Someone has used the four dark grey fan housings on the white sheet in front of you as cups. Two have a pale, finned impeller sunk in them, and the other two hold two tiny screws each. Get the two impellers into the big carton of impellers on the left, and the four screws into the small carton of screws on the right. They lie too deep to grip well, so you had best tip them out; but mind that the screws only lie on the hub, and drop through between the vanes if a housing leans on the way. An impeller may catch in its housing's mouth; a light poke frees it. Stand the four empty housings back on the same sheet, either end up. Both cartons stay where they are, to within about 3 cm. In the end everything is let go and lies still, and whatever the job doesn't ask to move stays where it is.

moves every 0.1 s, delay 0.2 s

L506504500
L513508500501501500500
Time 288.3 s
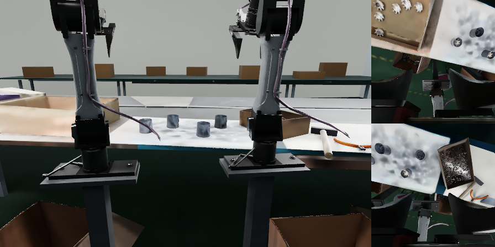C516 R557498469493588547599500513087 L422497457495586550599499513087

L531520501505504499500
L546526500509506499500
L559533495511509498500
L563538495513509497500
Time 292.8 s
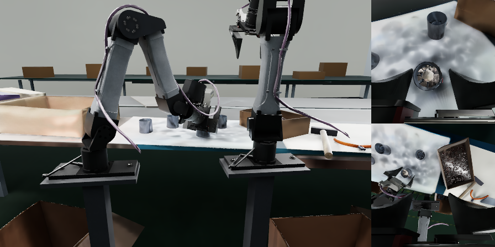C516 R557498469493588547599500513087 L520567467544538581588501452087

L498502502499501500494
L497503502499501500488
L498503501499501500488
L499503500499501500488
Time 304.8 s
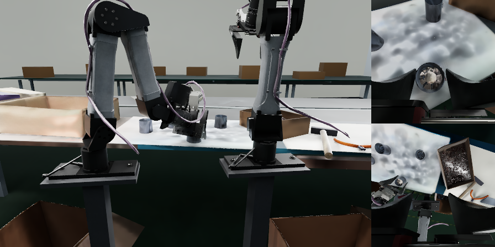C516 R557498469493588547599500513087 L511568452550538578584500445070

L499500500500499500488
L499500500500500500488
L500500500500500500488
L500500500500500500494
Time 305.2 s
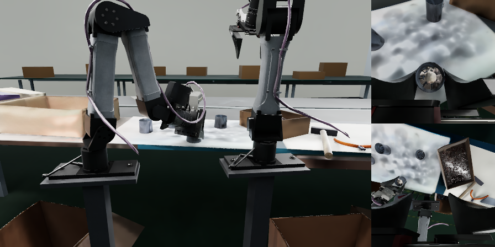C516 R557498469493588547599500513087 L510568453550538578584500446055

L500500500500500500494
L500500500500500500494
L500500500500500500504
hold
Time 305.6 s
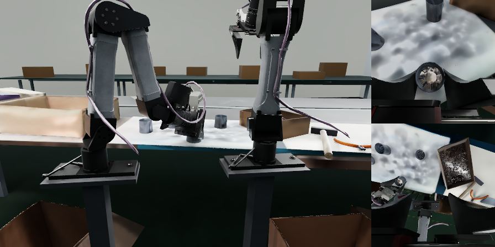C516 R557498469493588547599500513087 L510568453550538578584500446054

hold
L500498501500500500490
L499496502
L499495510
L498493518
L498492530
L500491538
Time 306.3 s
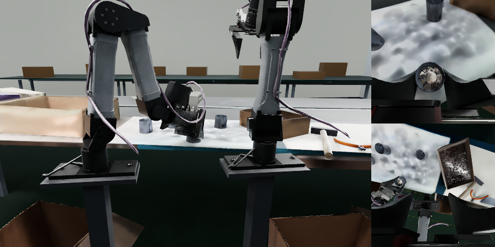C516 R557498469493588547599500513087 L510568454549538578585500447054

L504490541501503499490
L507489540501505499490
L508489533501506499490
L508488527502506499490
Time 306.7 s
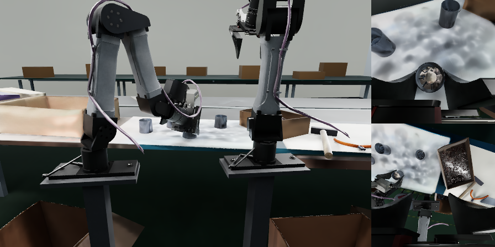C516 R557498469493588547599500513087 L506567466545540580587500451054

L509490517502505499490
L508492511502505499490
L507493508502504499490
L507492508502503499490
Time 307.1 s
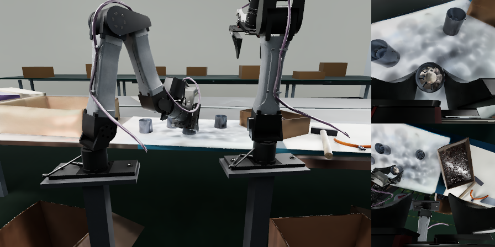C516 R557498469493588547599500513087 L507566470547540579586500449054

L506492508502503499490
L506492509502502499490
L505493507
L503496504
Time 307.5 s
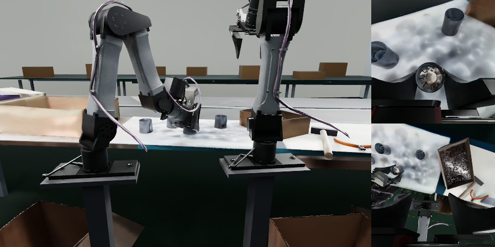C516 R557498469493588547599500513087 L507565472549539578585500447054

hold
hold
hold
hold
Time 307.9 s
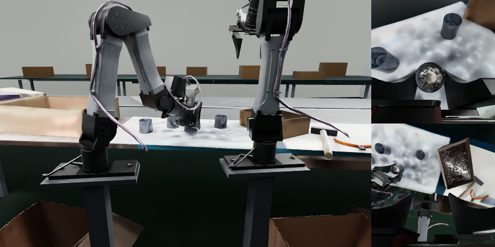C516 R557498469493588547599500513087 L508564473550538578584500446054

L500496500
L500492500
L500482500
L501471502502500498490
L503459504504500496490
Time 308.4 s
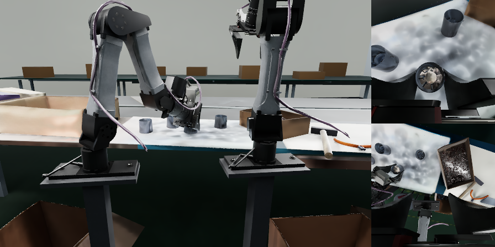C516 R557498469493588547599500513087 L508566472549542577584501446054

L504455505505500495490
L503460503504500496490
L502466502504500496490
L502475502504500497490
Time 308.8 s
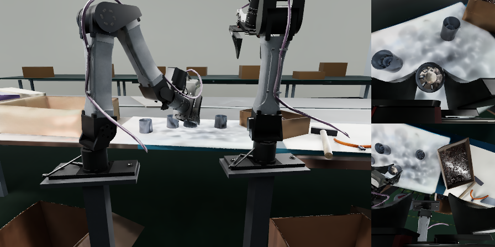C516 R557498468493588547599500513087 L508559472549542577584501446054

L502481502503500497490
L501486501502500498490
L501486501503500497490
L501485502503500497490
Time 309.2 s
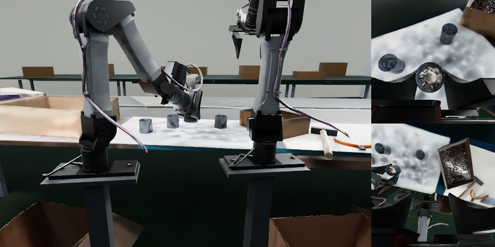C516 R557498468493588547599500513087 L508555472549542577584501446054

L501485501503500497490
L501488501503500497490
L501493501
L501498500
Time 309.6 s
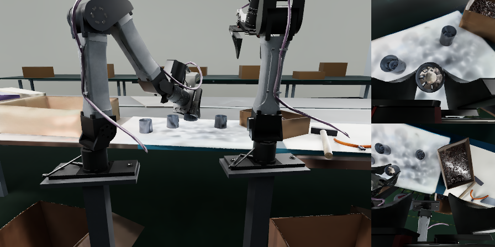C516 R557498468493588547599500513087 L508552472549540577584500446054

hold
hold
hold
hold
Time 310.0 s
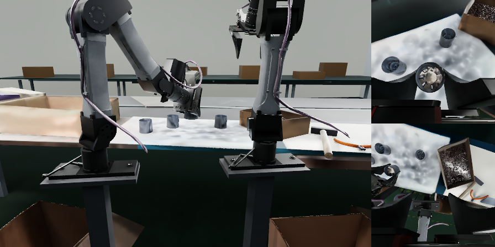C516 R557498468493588547599500513087 L508551473550538578584500446054

hold
L492501499
L484501500
L462500500
L444504498498500502490
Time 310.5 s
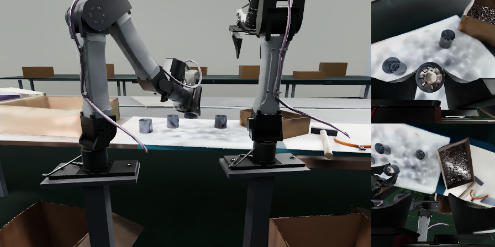C516 R557498468493588547599500513087 L507549474550536579584499446054

L431503496498500503490
L428501493497502503490
L429498492497504503490
L432495491498506502490
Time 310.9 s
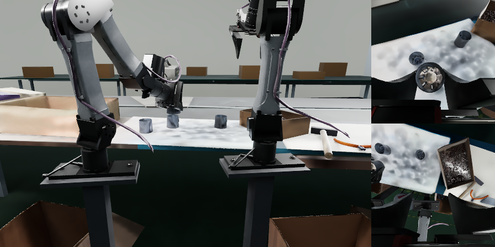C516 R557498468493588547599500513087 L483546476544536582588499453054

L436494491498508501490
L438492491498509501490
L441486494499510500490
L441474500504510500490
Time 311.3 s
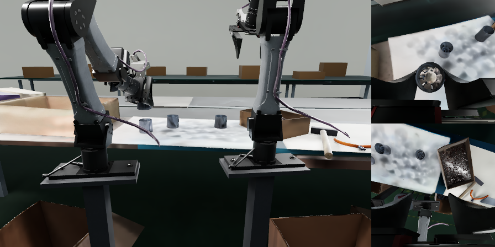C516 R557498468493588547599500513087 L454544475539541582591498458054

L440470503506510500490
L439476502504510500490
L438482503503510500490
L436481505505509501490
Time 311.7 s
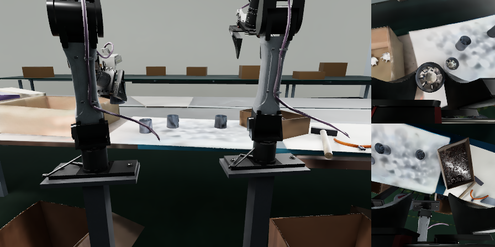C516 R557498468493588547599500513087 L432536475538541583591497459054

L433484507506509502490
L431486507507508502490
L428493508505507506490
L425498508503507510490
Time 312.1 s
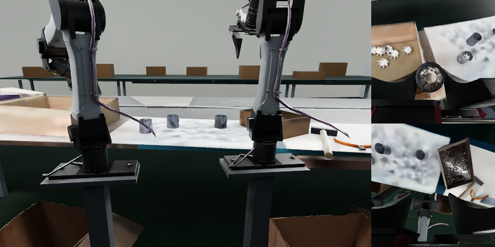C516 R557498468493588547599500513087 L408531474540542581591493459054

L427505509497507517490
L429513508492506523490
L439521505483505532490
L447527501474504537490
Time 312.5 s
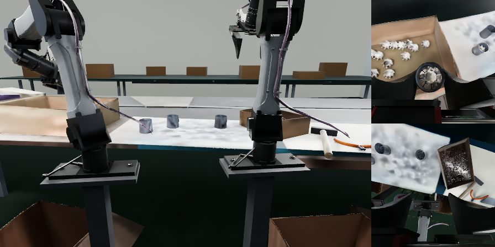C516 R557498468493588547599500513087 L383528476539548578590498456054

L459529495464502543490
L470530494457501547490
L479528489450499553490
L478523483446497558490
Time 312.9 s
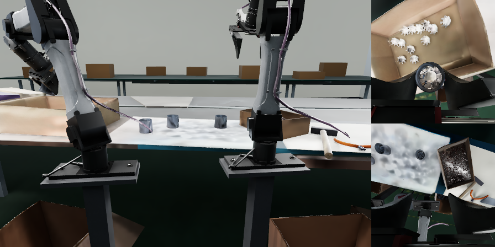C516 R557498468493588547599500513087 L368531478512579560582526449054

L474516479444495564490
L472513473442493566490
L473511469440492568490
L474505469439492569490
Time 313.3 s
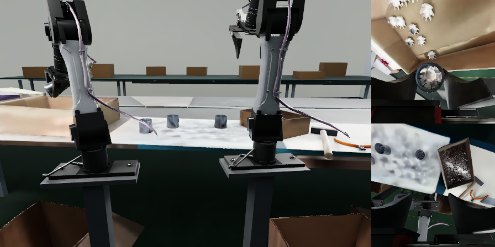C516 R557498468493588547599500513087 L366534479467591525564541434054

L479476472438493571490
L484447477438495572490
L491447485455497554490
L504461482461494531490
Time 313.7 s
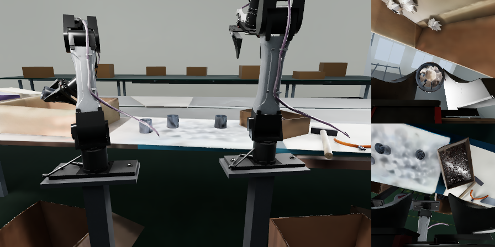C516 R557498468493588547599500513087 L359536475417553483541537417054

L509477486471494514490
L507486492484496508490
L506493495489498506490
L506496497492499504490
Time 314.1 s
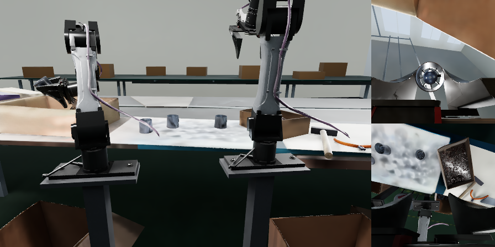C516 R557498468493588547599500513087 L357526472406517470533524409054

L505498497493499502490
L504497499496499502490
L503498501
hold
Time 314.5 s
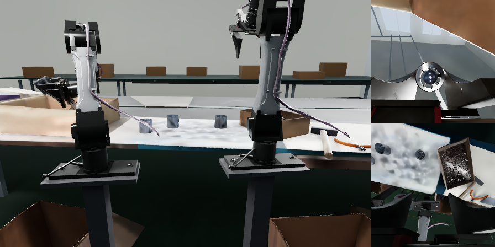C516 R557498468493588547599500513087 L358525471406511468534516407054

hold
L499502501
L499502501
L499502501
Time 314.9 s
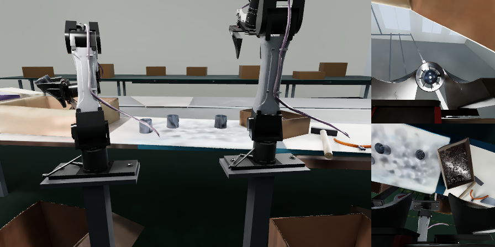C516 R557498468493588547599500513087 L359524471406509467534517407054

L499502501
L499501501
L499501501
L499501501
